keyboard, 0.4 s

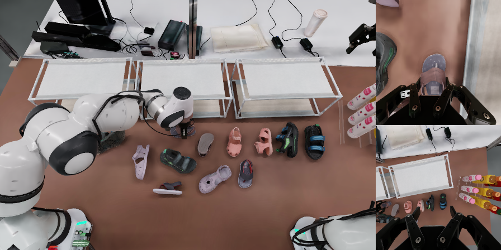R 615 530 558, 0 100 6, 99 0 -12, 86. L -24 997 472, -1 100 0, -4 0 100, 64. Camera 1012, 0 89 46, 100 0 0

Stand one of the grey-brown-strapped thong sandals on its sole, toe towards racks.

L> a3 r16 s18 e1 x39
